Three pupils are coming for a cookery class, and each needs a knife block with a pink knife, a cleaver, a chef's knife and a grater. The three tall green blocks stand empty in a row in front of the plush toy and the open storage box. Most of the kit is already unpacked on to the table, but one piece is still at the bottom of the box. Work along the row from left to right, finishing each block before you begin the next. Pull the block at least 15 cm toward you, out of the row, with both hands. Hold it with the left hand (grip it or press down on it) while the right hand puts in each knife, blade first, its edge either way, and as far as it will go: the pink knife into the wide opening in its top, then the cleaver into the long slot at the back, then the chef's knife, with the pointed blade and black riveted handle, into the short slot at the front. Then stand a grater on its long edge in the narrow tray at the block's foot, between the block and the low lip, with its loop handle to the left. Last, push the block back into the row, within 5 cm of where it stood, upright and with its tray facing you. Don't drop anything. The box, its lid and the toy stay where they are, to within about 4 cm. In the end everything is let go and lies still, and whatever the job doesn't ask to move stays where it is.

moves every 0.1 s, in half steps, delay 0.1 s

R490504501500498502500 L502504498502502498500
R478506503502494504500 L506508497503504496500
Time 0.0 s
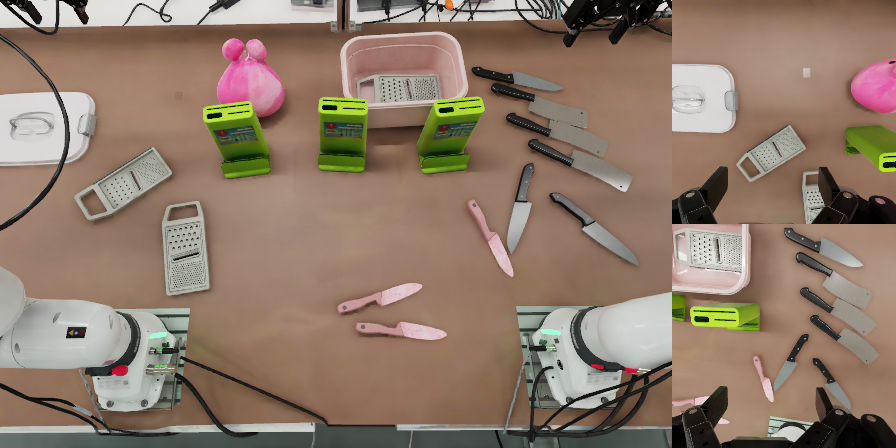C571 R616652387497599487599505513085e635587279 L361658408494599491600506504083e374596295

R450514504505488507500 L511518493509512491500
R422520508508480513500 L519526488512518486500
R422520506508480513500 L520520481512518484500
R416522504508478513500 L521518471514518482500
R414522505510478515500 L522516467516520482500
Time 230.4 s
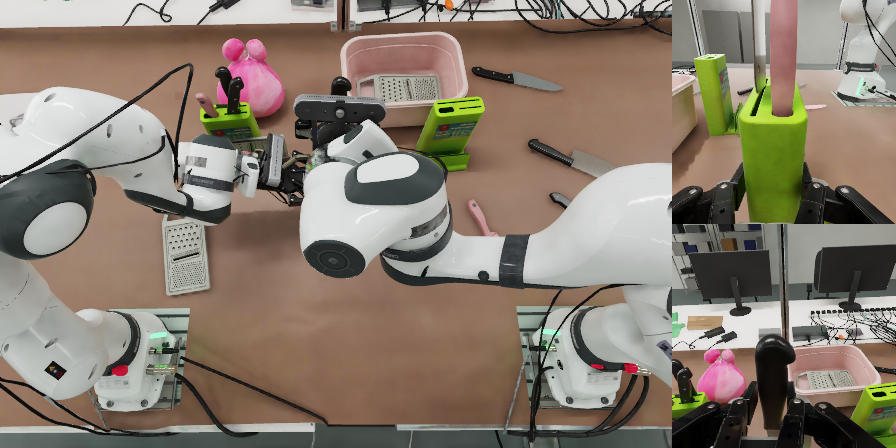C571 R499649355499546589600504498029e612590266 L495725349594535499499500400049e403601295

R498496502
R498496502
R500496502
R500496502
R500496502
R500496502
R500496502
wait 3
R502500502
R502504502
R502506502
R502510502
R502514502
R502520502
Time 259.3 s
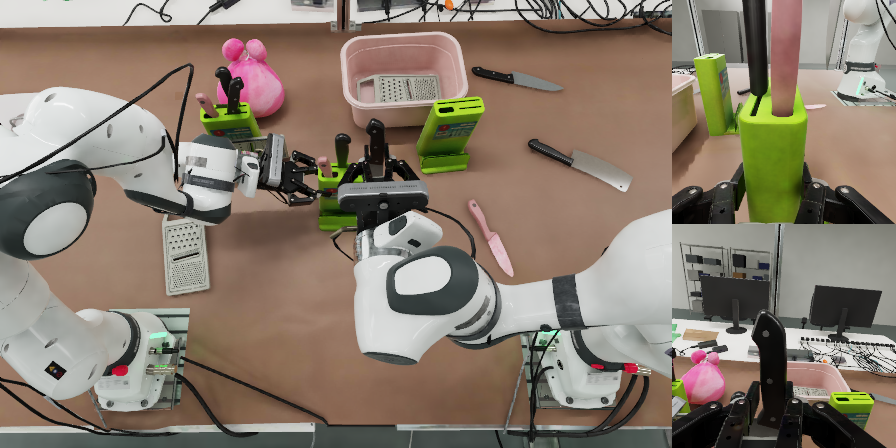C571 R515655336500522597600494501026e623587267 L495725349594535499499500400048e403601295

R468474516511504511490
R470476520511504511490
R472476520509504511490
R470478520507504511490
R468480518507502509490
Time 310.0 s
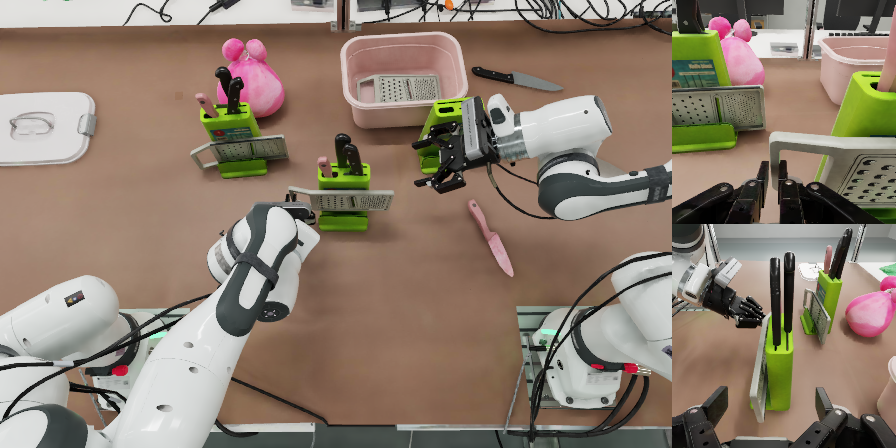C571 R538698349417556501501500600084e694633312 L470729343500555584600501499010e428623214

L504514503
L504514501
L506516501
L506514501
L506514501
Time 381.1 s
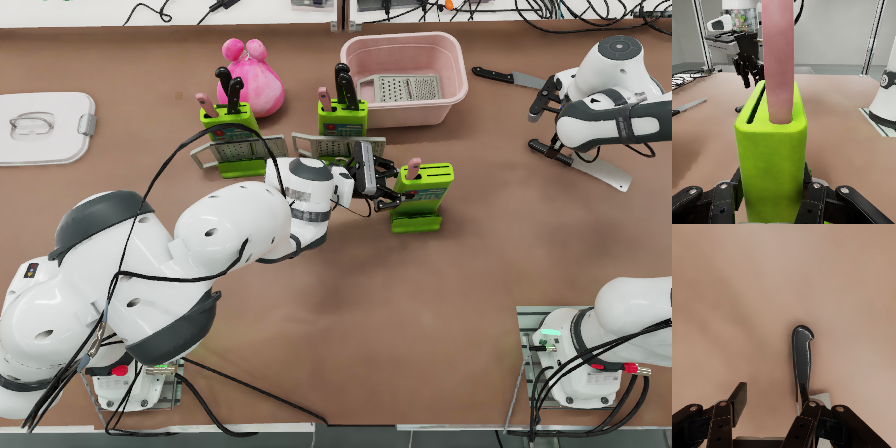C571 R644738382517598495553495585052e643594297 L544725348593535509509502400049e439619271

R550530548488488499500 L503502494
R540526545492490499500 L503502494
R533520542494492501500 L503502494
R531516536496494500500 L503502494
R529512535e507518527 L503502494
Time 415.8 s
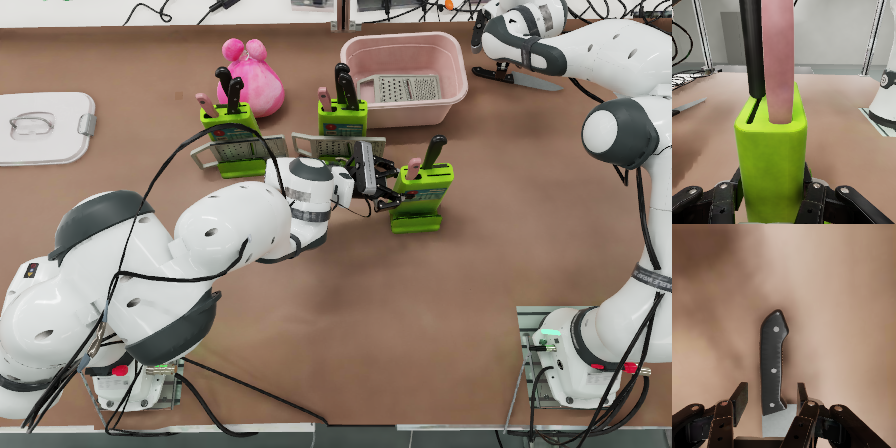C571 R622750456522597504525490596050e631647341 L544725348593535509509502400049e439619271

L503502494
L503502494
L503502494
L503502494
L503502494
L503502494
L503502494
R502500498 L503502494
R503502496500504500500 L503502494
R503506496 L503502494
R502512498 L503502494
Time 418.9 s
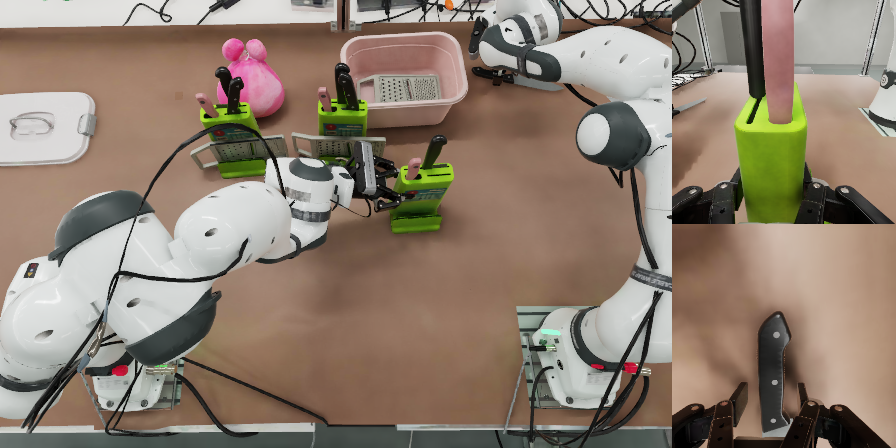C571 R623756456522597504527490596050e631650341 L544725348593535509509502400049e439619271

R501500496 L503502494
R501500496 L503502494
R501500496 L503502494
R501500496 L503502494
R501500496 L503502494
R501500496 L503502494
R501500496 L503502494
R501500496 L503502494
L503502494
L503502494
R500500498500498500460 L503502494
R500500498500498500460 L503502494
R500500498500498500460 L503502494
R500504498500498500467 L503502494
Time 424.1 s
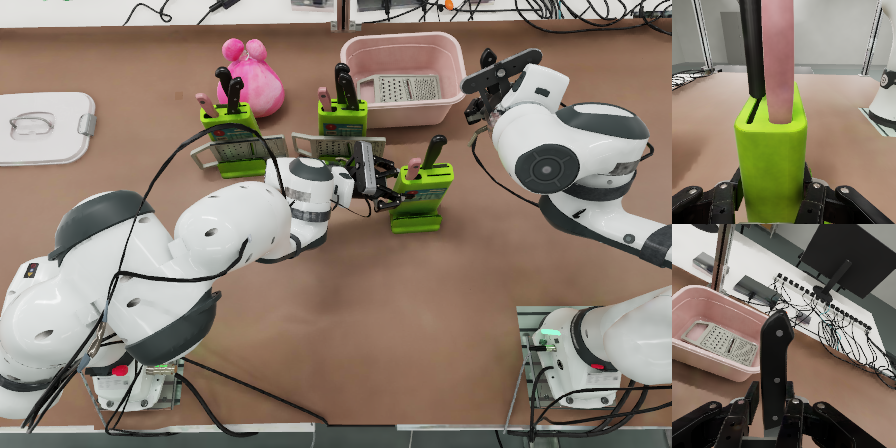C571 R575664372512557581589458517027e644589239 L544725348593535509509502400049e439619271

R483448428522508517490 L503502494
R479452430523508519490 L503502494
R474452425523508523490 L503502494
R465450416525506525490e540540433 L503502494
R475458429521504522490e537534445 L503502494
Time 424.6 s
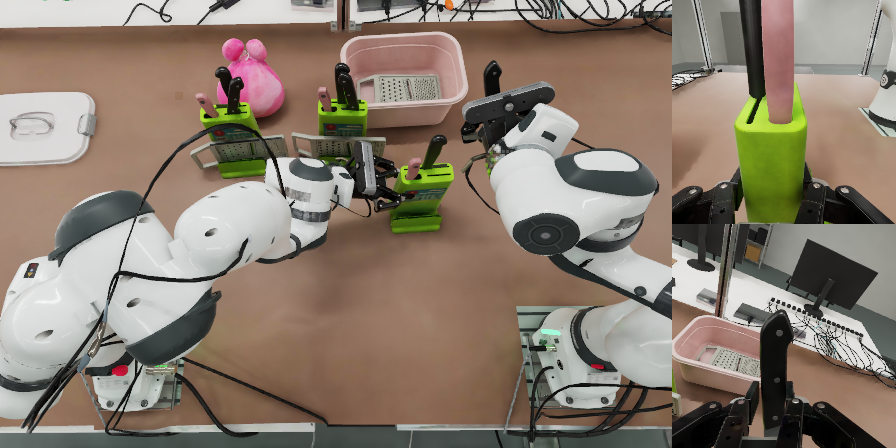C571 R570657360509546588594466508027e649594226 L544725348593535509509502400049e439619271

R474458425521506524490 L503502494
R474460421523506525490 L503502494
R470460419526506527490 L503502494
R465462412528506531490 L503502494
R469464415528506533490 L503502494
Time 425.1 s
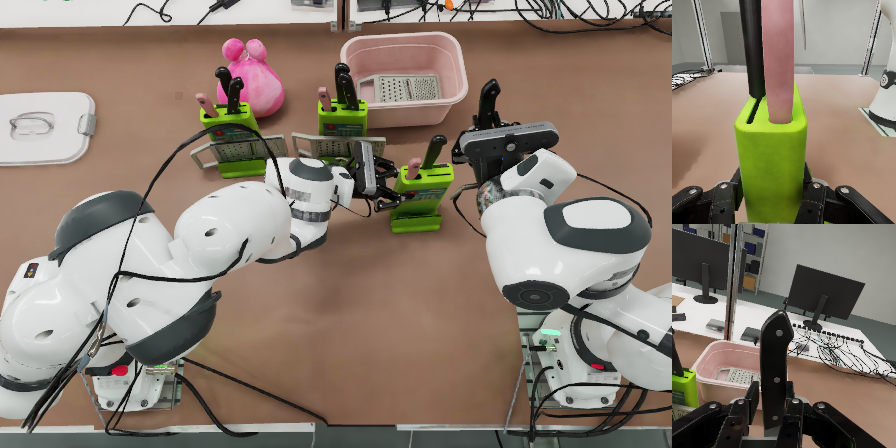C571 R562651346505533594598481502027e653599218 L544725348593535509509502400049e439619271

R477468426526506529490 L503502494
R476480440524504529490 L503502494
R478490454524504527490 L503502494
R484496468517504522490 L503502494
R488500485514504516490 L503502494
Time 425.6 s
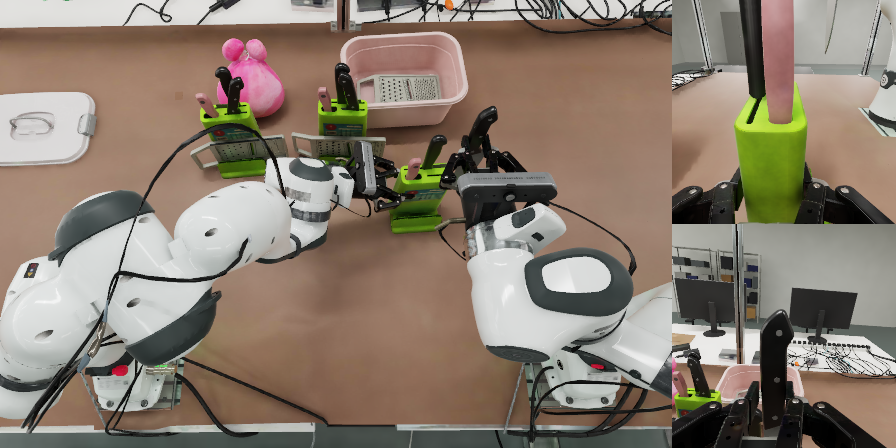C571 R557650336502522598600495499027e653603213 L544725348593535509509502400049e439619271

R492500499509504511490 L503502494
R493502507509502509490 L503502494
R491502507507500507490 L503502494
R487504506507500505490 L503502494
R483506506504498503490 L503502494
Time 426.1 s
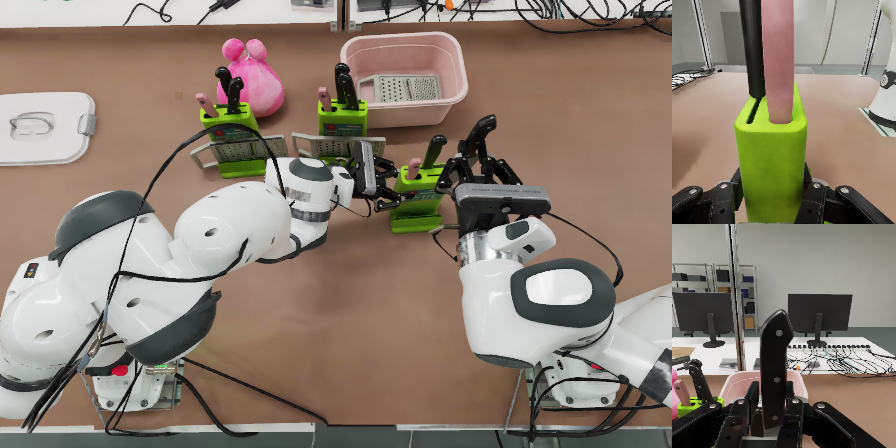C571 R557652337504518598600500496027e650604210 L544725348593535509509502400049e439619271

R481510508 L503502494
R481510508 L503502494
R481510506 L503502494
R482508504 L503502494
R482508502 L503502494
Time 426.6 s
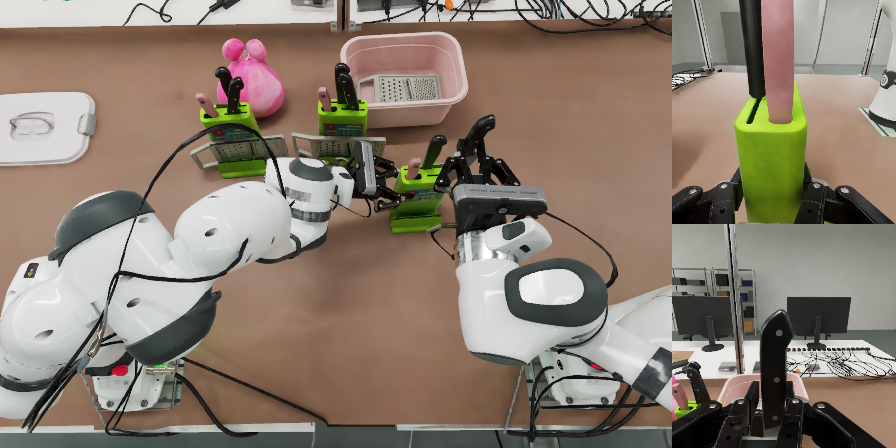C571 R556653338504516599600500496027e648604210 L544725348593535509509502400049e439619271

R482506502 L503502494
R482506502 L503502494
R484506502 L503502494
R488502501 L503502494
R490498501 L503502494
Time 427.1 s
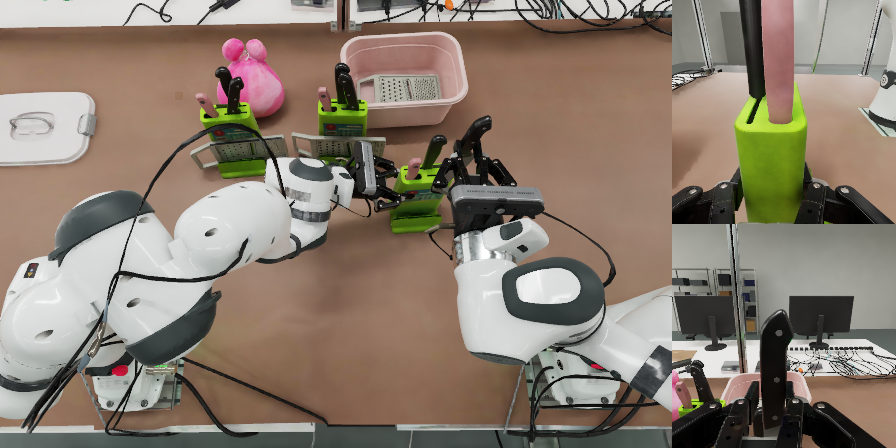C571 R555654338503517599600501497027e647604210 L544725348593535509509502400049e439619271

R492496501 L503502494
R494496499 L503502494
R496498499 L503502494
R500498500 L503502494
L503502494
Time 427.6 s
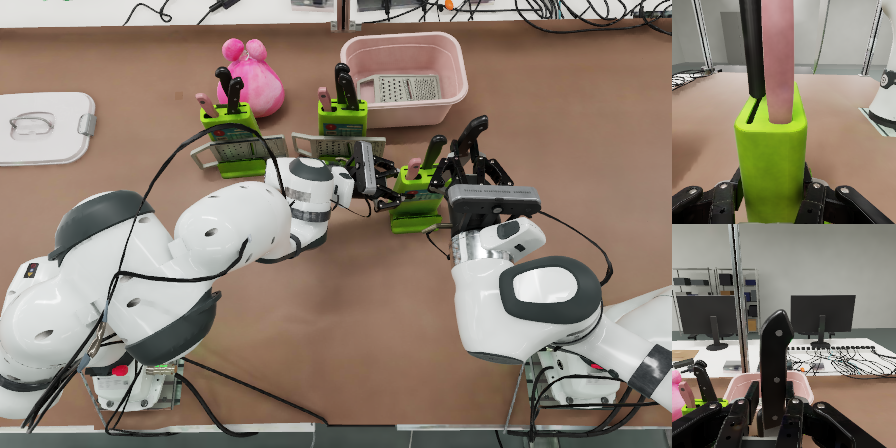C571 R554654338502517599600501498027e646603210 L544725348593535509509502400049e439619271

L503502494
L503502494
R504502514 L503502494
R505506526 L503502494
R505508528 L503502494
R503512528 L503502494
R501512524496498502490 L503502494
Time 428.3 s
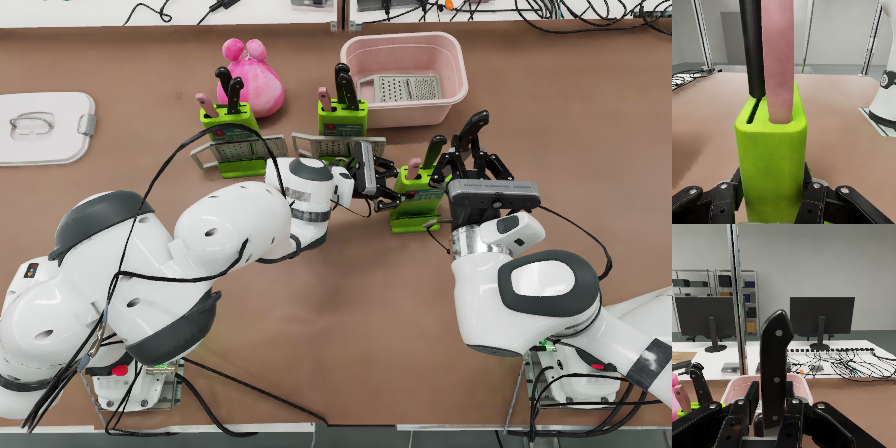C571 R555654341503516599600501497027e644603211 L544725348593535509509502400049e439619271

R499508522 L503502494
R499506520 L503502494
R500504518 L503502494
R500508514 L503502494
R499512512 L503502494
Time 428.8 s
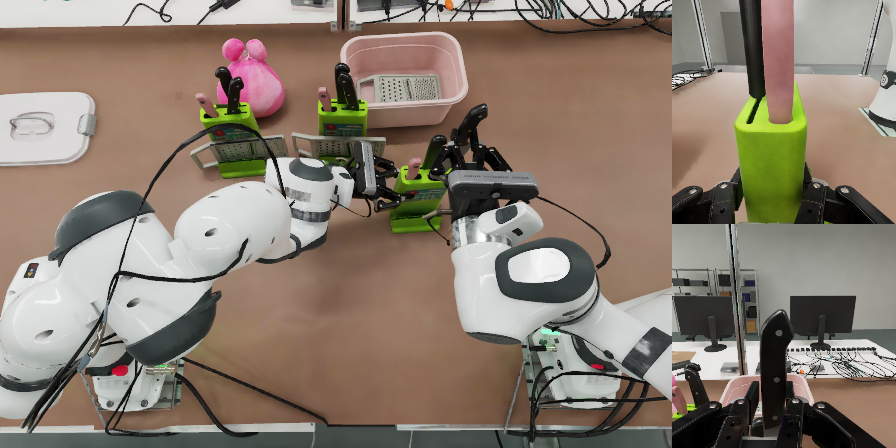C571 R555655345502516599600501497027e641602212 L544725348593535509509502400049e439619271

R499512508 L503502494
R499508504 L503502494
R498506502 L503502494
L503502494
L503502494
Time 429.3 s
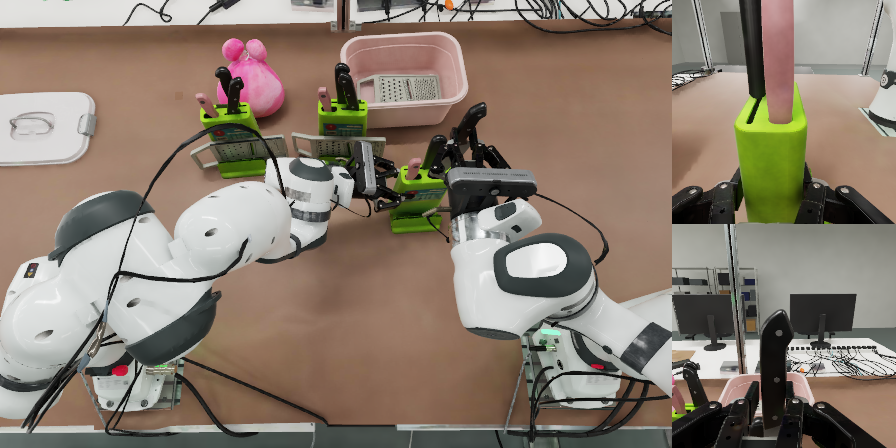C571 R555657346502517599600502498027e640601212 L544725348593535509509502400049e439619271

L503502494
L503502494
L503502494
L503502494
L503502494
R500502502 L503502494
R500504504 L503502494
R500506502 L503502494
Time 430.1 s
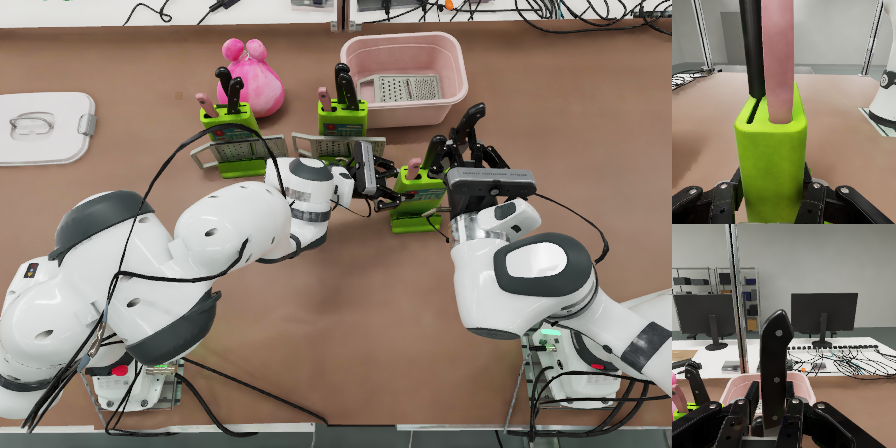C571 R555657346502517599600502498027e640601213 L544725348593535509509502400049e439619271

R500510502 L503502494
R500512500 L503502494
R500516500 L503502494
R500514498 L503502494
R502510498 L503502494
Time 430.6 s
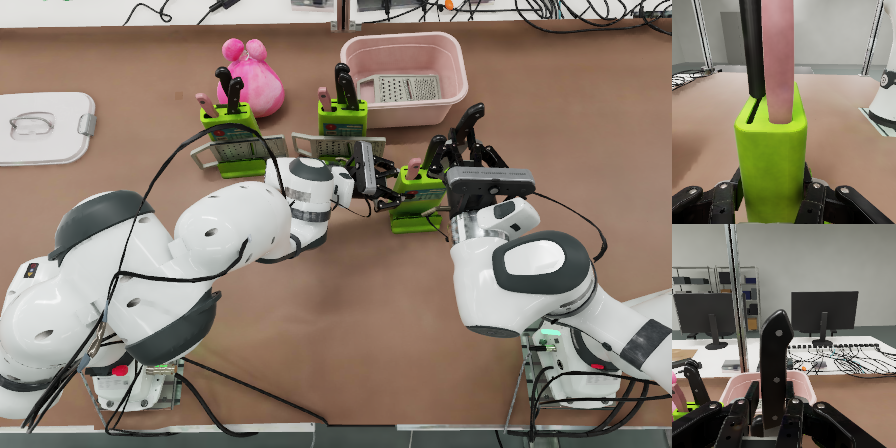C571 R555658347502518598600502498027e639601213 L544725348593535509509502400049e439619271

R501508496 L503502494
R501504496 L503502494
R501504496 L503502494
R501504496 L503502494
R501504496 L503502494
R502502498 L503502494
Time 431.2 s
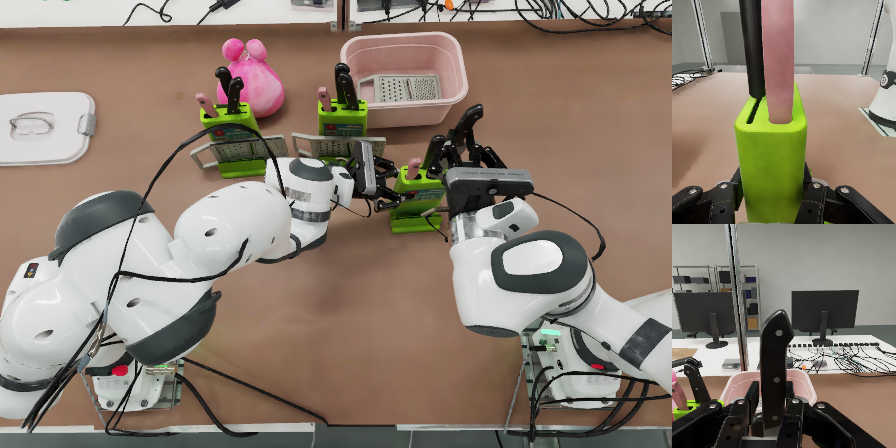C571 R554659346501518598600502498027e638600214 L544725348593535509509502400049e439619271

R504500498 L503502494
R504500500 L503502494
R504498500 L503502494
R504498500 L503502494
R504496500 L503502494
R504496500 L503502494
R504496500 L503502494
R504496500 L503502494
R504496500 L503502494
R502496500 L503502494
R502496500 L503502494
R502496500 L503502494
R502496498 L503502494
R502496498 L503502494
R502496498 L503502494
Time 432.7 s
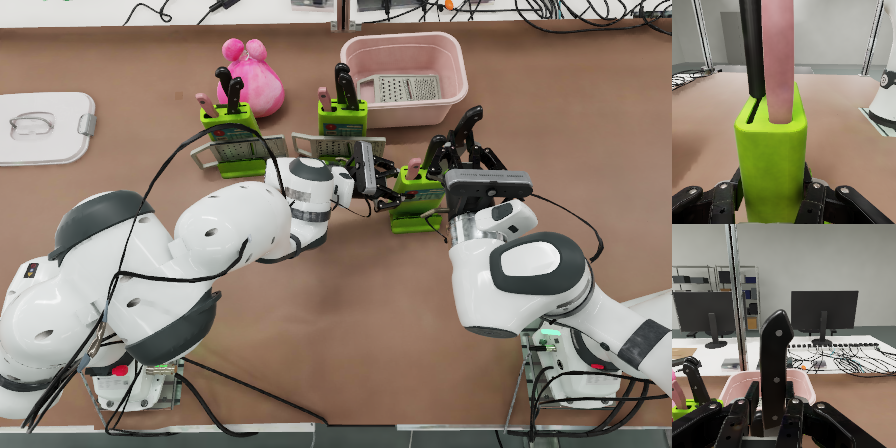C571 R555659346502517598600502498027e638601213 L544725348593535509509502400049e439619271

L503502494
L503502494
L503502494
R502506498 L503502494
R502512498 L503502494
R500532496502500500490 L503502494
R498548496 L503502494
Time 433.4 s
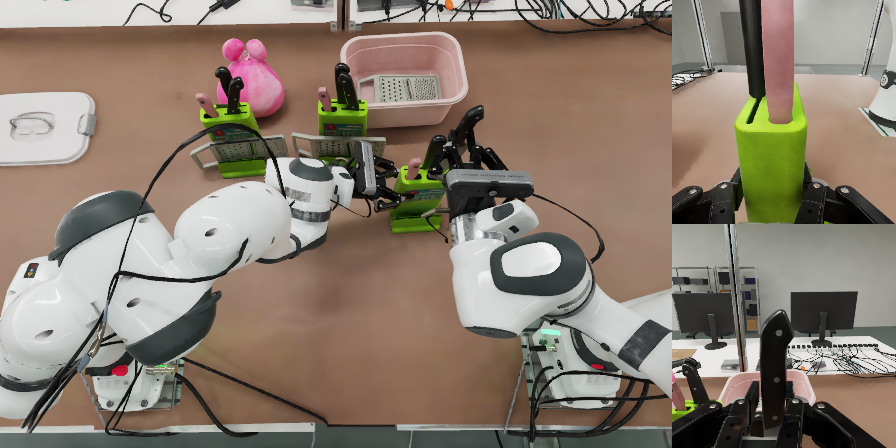C571 R555660346502517598600502498027e637601213 L544725348593535509509502400049e439619271

R496568500504500498490 L503502494
R495586507 L503502494
R493600511499500494490 L503502494
R488612514495500493490 L503502494
R484614514491500493490 L503502494
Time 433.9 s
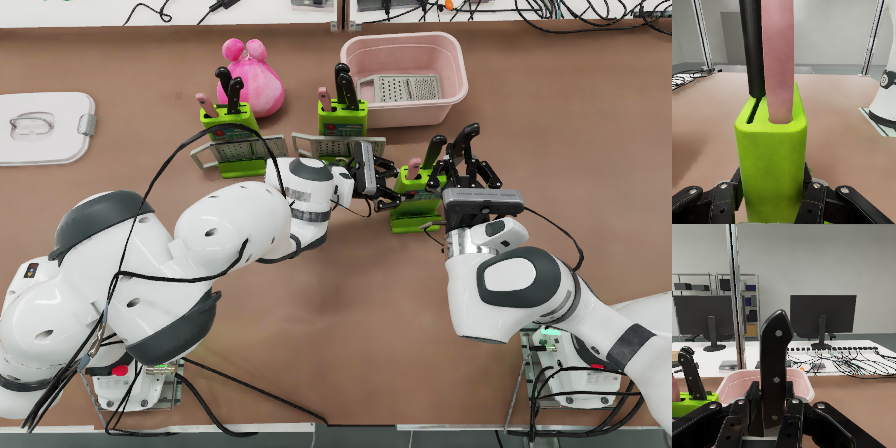C571 R557672346502511599600500498027e630602213 L544725348593535509509502400049e439619271

R482608514489500493490 L503502494
R479590513490500497490 L503502494
R477576511490502497490e447458591 L501502494
R479566509490502499490e456462586 L501502494
R481560506490500499490 L501502494
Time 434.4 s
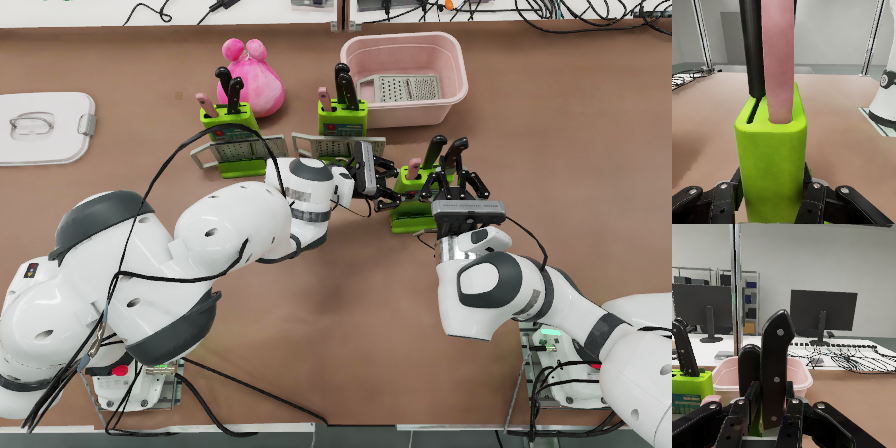C571 R556686347503511599600496498027e619600219 L544725348593535509509502400049e439619271

R483554506488500499490 L501502494
R482546504490500501490 L501502496
R484540504490500501490 L501502496
R484538502490500501490 L501502496
R484536502490500503490 L501502496
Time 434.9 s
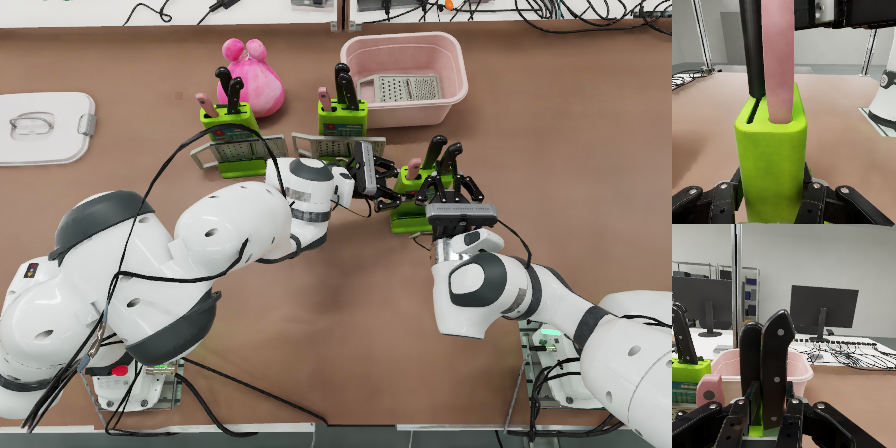C571 R556691348503513599600494498027e615598224 L544725348593535509509502400049e439619271

R484536502492502503490 L501502496
R484532502492502503490 L501502496
R484526502492500503490 L501502496
R484520502490500503490 L501502496
R484516502490500503490 L501502496
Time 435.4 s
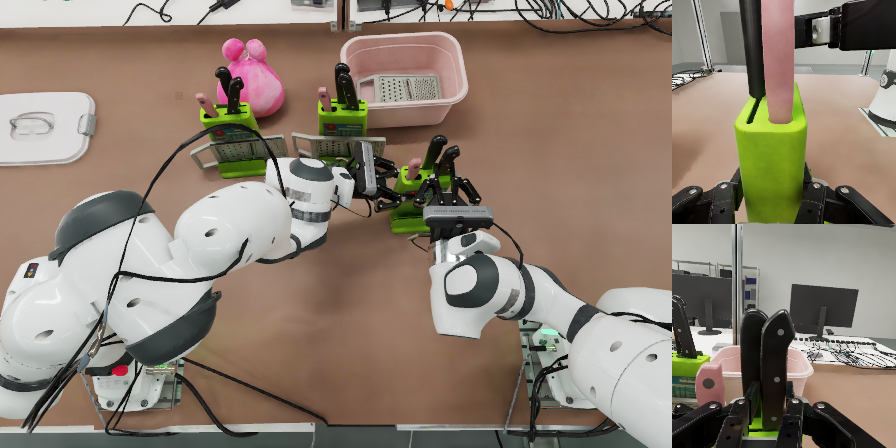C571 R556694348503512599600493497027e612598225 L544725348593535509509502400049e439619271

R484516500490500503490e498482534 L501502496
R484516500490500503490e498482534 L501502496
R486516500490500503490 L501502496
R488514498492500503490 L501502496
R492512497494500503490 L501502496
R496510497 L501502496
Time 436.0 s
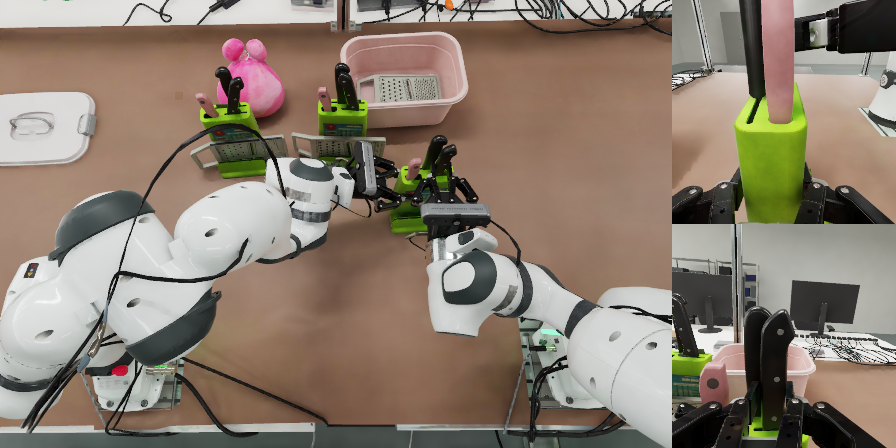C571 R554694348504515599600495497027e612597228 L544725348593535509509502400049e439619271

R498510496 L501502496
R500510496 L501502496
R500510496 L501502496
R500510496 L501502496
R502504498 L501502496
R502498500500500500490 L501502496
R502498500500500500514 L501502496
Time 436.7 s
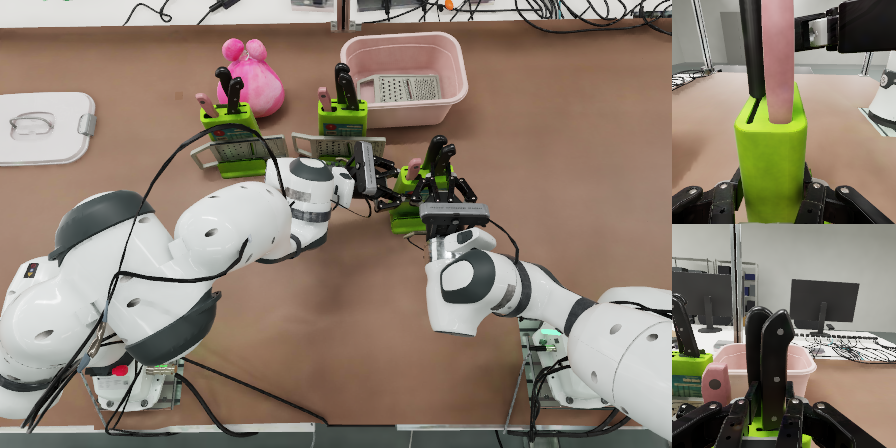C571 R554694348504515599600495497027e612596230 L544725348593535509509502400049e439619271

R502498500500500500511 L501502496
R502498500500500500511 L501502496
R504498500500500500505 L501502496
R504494501 L501502496
R506492501 L501502496
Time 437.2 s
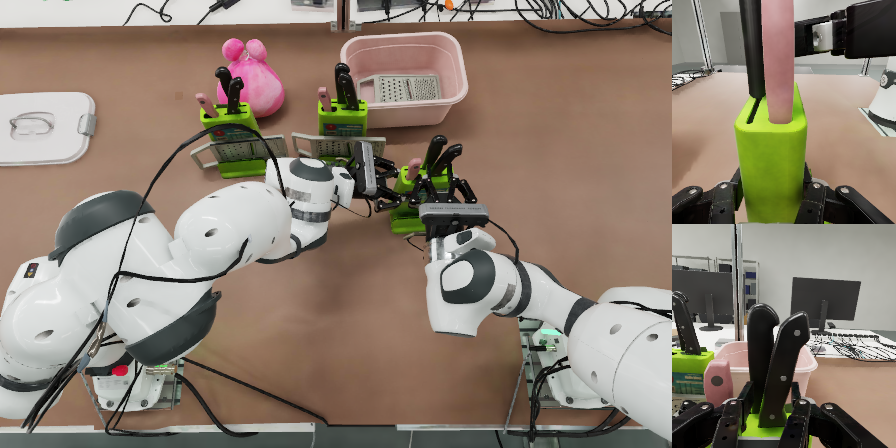C571 R554695348503516599600495498038e612596230 L544725348593535509509502400049e439619271

R506492503 L501502496
R506492501 L501502496
R504494501 L501502496
R502494498 L501502496
R502496498 L501502496
